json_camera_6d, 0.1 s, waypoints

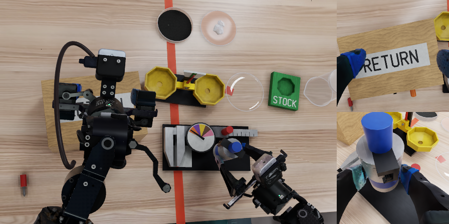R 119 81 823, -66 -64 39, 75 -60 28, 40. L -112 -36 717, -14 -37 92, 98 8 19, 90. Camera 873, 20 -20 -96
{"right": {"position": [0.119, 0.081, 0.823], "rotation": [-0.057, -0.475, -0.878, 0.746, -0.605, 0.278], "gripper": 0.040}, "left": {"position": [-0.112, -0.036, 0.717], "rotation": [0.145, -0.925, -0.351, 0.979, 0.083, 0.187], "gripper": 0.090}}

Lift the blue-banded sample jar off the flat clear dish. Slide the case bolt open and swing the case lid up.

{"right": {"position": [0.119, 0.080, 0.823], "rotation": [-0.054, -0.475, -0.878, 0.751, -0.599, 0.278], "gripper": 0.000}, "left": {"position": [-0.121, -0.013, 0.721], "rotation": [0.174, -0.922, -0.347, 0.977, 0.118, 0.177], "gripper": 0.091}}
